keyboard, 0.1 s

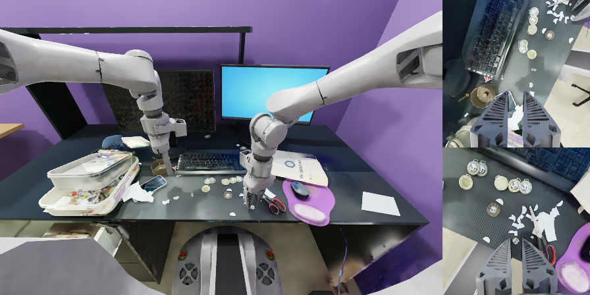R 122 553 389, 0 100 1, 90 0 44, 28. L -217 462 491, 1 100 1, 38 0 -93, 40. Base. Camera 579, 0 59 81, 100 0 0

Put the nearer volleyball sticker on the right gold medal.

R> f2 L> x1
